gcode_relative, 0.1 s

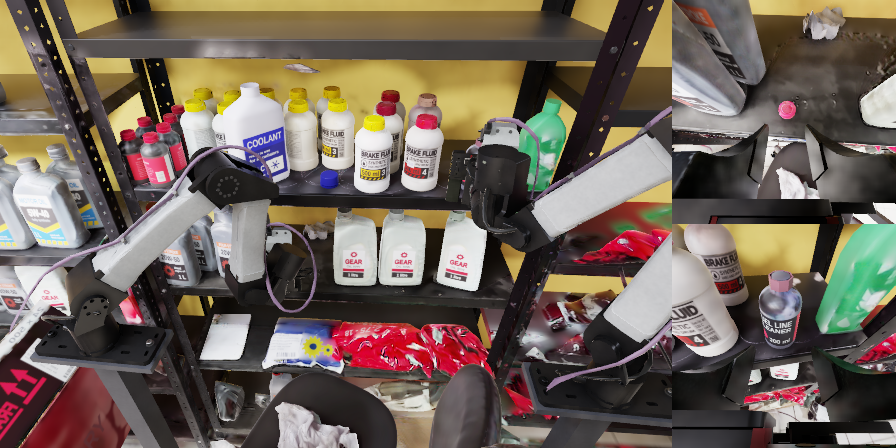R 348 -251 49, 99 -13 -6, -12 -99 3, 77. L 349 182 -253, 91 13 -38, 13 -99 -1, 50. Camera -381 -48 460, 80 10 -59, 12 -99 -1

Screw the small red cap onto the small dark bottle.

T1 G91 G1 X8.4 Y-0.1 Z-2.6 A0.1 B-0.4 C0.1 S76.4
T2 G91 G1 X7.1 Y0.9 Z-6.2 A0.0 B0.0 C0.0 S49.9
